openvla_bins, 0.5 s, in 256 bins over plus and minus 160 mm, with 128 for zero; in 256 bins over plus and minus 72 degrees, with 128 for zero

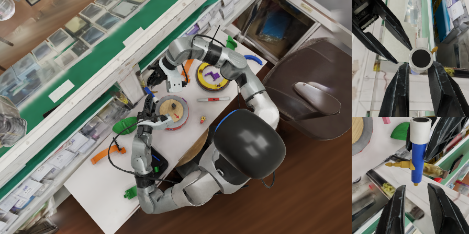R -83 -115 738, -56 48 68, -69 18 -70, 21. L -85 -68 744, 15 -93 35, 20 37 91, 16. Camera 919, 0 -24 -97

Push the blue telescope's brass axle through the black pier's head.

134 125 129 125 129 130 66 130 129 125 128 132 125 0
